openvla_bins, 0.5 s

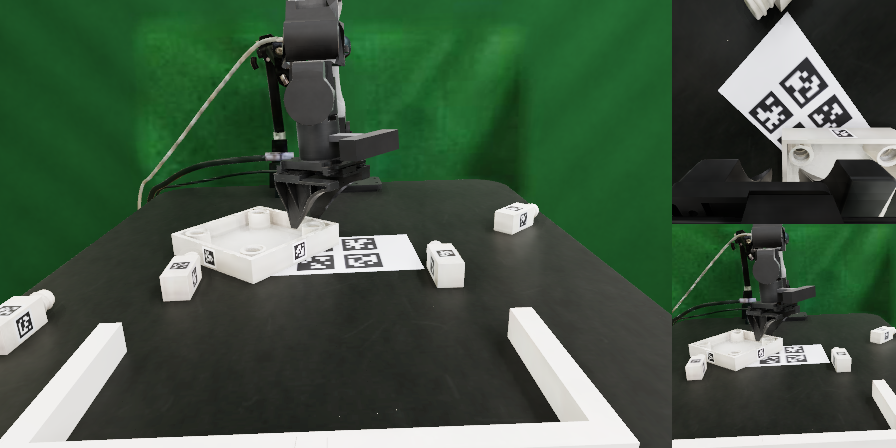R -47 -11 736, 8 95 29, -64 27 -72, 40. Camera 251, -3 -95 -31

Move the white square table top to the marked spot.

128 129 129 129 130 128 128
